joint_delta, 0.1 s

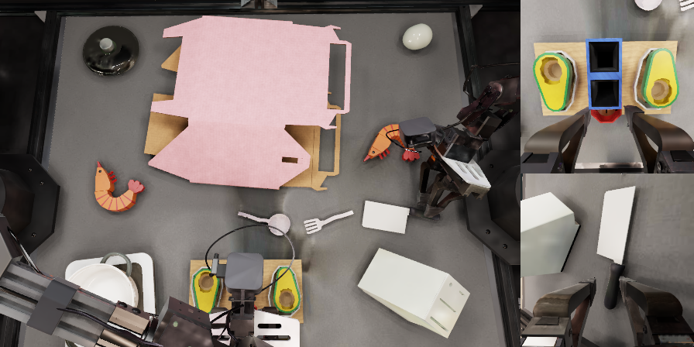R joints -51 -5 68 47 59 -83, -2 -294 29, -64 31 -70, 75 3 -66, 23. L joints -27 33 -14 10 78 -117, -180 23 64, 17 0 -99, -2 -100 0, 38. Camera -107 -8 698, 24 1 -97, -1 -100 -1

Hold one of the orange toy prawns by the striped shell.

R497507514504508496501 L499497506499503500499
